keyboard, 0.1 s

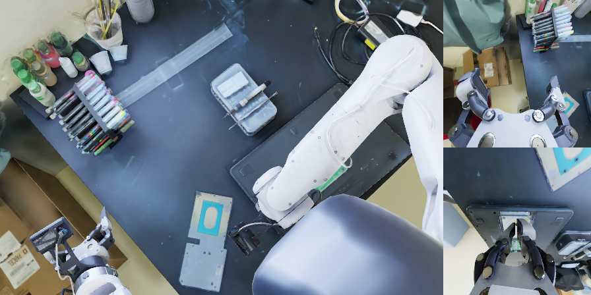R 115 1204 107, 0 100 0, -66 0 75, 3. L -296 1047 53, -44 59 67, 83 -1 56, 121. Camera 1264, 0 98 20, 100 0 0

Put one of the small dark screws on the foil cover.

R> d6 f6 w8 x3
